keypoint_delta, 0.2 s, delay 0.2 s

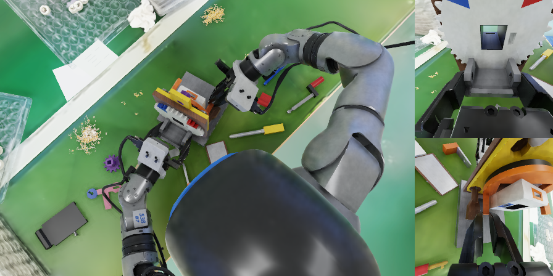R 15 681 213, -65 64 -40, -75 -49 44, 8. L -71 706 148, 48 27 83, 86 1 -50, 65. Camera 765, 0 98 19, 100 0 0

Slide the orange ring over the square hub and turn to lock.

R506516493471481516487484507 L500500500465499520535501480
